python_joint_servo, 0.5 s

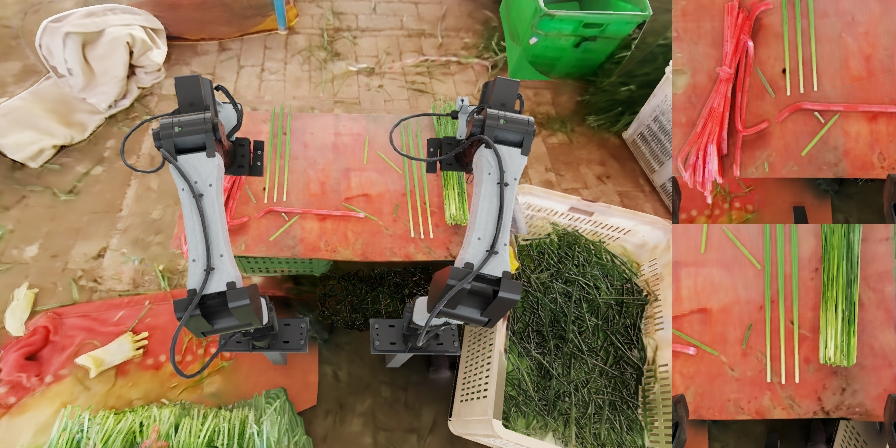R joints -14 80 96 -79 -7 -11, 298 -233 292, 47 0 -88, -2 -100 -1, 98. L joints 12 76 98 -83 6 12, 274 222 314, 49 1 -87, -1 -100 -1, 98. Camera -191 20 921, 47 -1 -88, 1 -100 1
right.servo_j([-0.240, 1.393, 1.673, -1.377, -0.114, -0.194])
right.gripper.move(0.098)
left.servo_j([0.207, 1.325, 1.708, -1.452, 0.097, 0.202])
left.gripper.move(0.098)

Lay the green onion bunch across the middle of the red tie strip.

right.servo_j([-0.281, 1.555, 1.647, -1.198, -0.127, -0.224])
